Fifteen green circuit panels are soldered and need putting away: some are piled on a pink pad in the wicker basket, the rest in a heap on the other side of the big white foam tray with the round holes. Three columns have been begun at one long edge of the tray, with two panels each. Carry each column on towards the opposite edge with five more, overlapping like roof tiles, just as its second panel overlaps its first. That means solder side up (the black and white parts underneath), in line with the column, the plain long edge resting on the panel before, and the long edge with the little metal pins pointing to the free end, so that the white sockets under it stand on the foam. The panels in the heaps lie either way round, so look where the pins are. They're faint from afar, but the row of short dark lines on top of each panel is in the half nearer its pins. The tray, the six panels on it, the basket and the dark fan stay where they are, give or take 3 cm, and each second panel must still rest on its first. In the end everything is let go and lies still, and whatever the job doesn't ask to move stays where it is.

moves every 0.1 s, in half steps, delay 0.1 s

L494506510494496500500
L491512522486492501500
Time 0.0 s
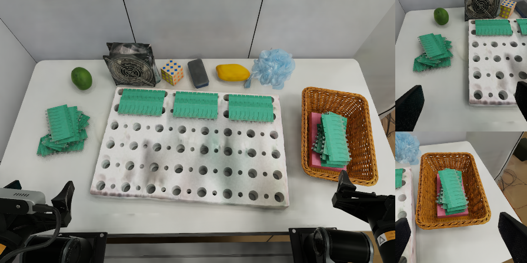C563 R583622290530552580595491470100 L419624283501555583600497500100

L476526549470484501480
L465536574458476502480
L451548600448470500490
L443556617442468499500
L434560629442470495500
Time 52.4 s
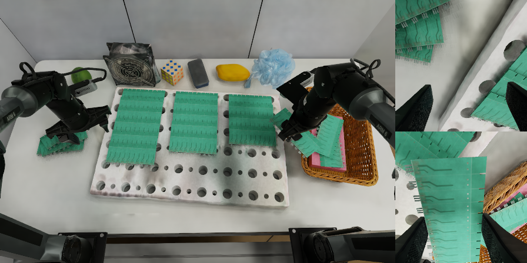C563 R555654329509599504572490569060 L415665330507600497594494535080

R402534471504406490500 L425510526498596490500
R407552474506408496500 L425510526498600490500
R425560482506424502500 L425510528500600490500
R441560487506436504500 L425510528499600488500
R462546492504456506500 L433508523500590490500
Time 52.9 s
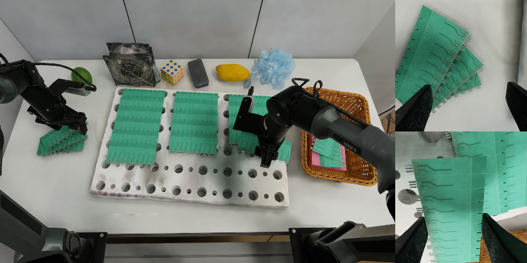C563 R536663321508599511521488597060 L397668337508599490594489467080

R474534495504470506500 L443508519500580490500
R484518499502484504500 L461506512500558492500
R490510500502492502500 L474504507498540494500
R494504502 L490500500498522496500
R496504502 L498496498498510498500
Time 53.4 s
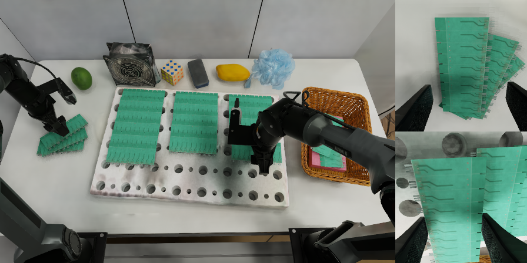C563 R534667320504599513508486599060 L388670341508599487573485433080

R496504502 L502496496
R496504502 L504496496
L504496496
L504496498
L504496498
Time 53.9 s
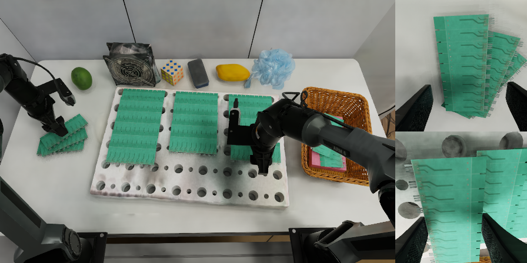C563 R533667320504599514508486599060 L388670340508599486572485432080

L502496498
hold
hold
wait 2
R500504510 L502520508498500500500
R503506518 L503542512496502500500
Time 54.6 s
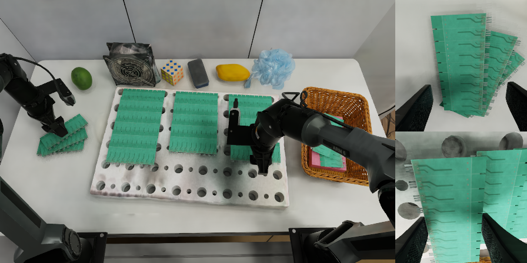C563 R533668320504599514508486599060 L388670340508599486572484433080

R501510526 L502552510
R500512534 L504552508
R498510532 L502538506
R497508526 L502530502
R499504518 L504520500
